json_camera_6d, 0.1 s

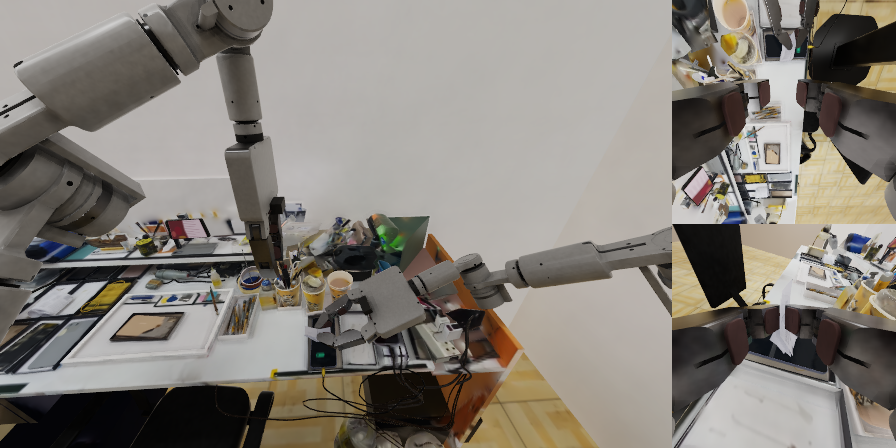R -47 305 630, -88 46 8, -25 -60 76, 16. L -148 99 543, 2 87 49, 1 49 -87, 49. Base. Camera 635, -1 -87 -49
{"right": {"position": [-0.047, 0.305, 0.630], "rotation": [-0.400, -0.655, -0.641, -0.245, -0.598, 0.763], "gripper": 0.016}, "left": {"position": [-0.148, 0.099, 0.543], "rotation": [1.000, -0.020, 0.003, 0.012, 0.487, -0.873], "gripper": 0.049}, "base": [0.000, 0.000, 0.000]}

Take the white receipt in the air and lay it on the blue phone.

{"right": {"position": [-0.047, 0.308, 0.632], "rotation": [-0.405, -0.658, -0.635, -0.247, -0.590, 0.769], "gripper": 0.015}, "left": {"position": [-0.148, 0.099, 0.543], "rotation": [1.000, -0.020, 0.003, 0.013, 0.485, -0.874], "gripper": 0.049}, "base": [0.000, 0.000, 0.000]}
